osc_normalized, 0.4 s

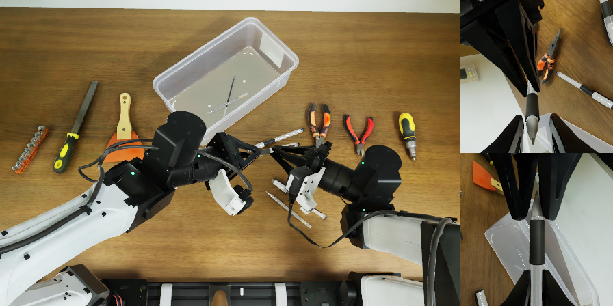R 271 -102 145, 48 87 -14, 58 -20 79, 10. L 256 -48 166, 34 -81 -48, -21 43 -88, 20. Camera 39 -1 747, 36 -1 -93, 1 -100 1

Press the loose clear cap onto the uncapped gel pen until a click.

[-0.001, -0.002, 0.000, -0.004, 0.009, 0.006, 1.00, -0.060, 0.133, 0.060, -0.016, 0.053, 0.027, 0.31]
